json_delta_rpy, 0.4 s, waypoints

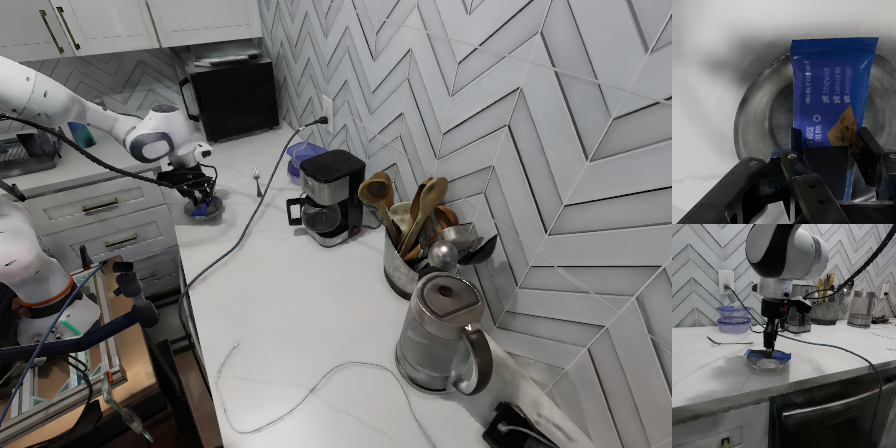R 463 103 46, 4 4 -100, -80 60 -1, 35. Camera 332 -927 745, 42 63 -65, 83 -56 0

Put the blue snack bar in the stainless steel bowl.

{"arm": {"position": {"x": 1.7, "y": 5.8, "z": -4.2}, "rotation": {"roll": 0.7, "pitch": -0.1, "yaw": -0.4}, "grip": 0.07}}
